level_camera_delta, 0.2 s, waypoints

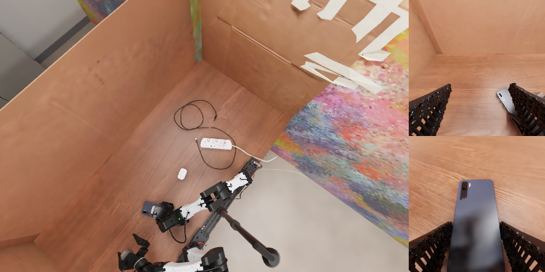R -262 1290 -95, -69 71 14, 22 3 98, 77. L -363 1085 -231, -73 35 59, 63 -1 78, 97. Camera 1314, 1 96 28, 100 -1 0

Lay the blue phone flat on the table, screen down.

R501513505504502499489 L499508499501499497501
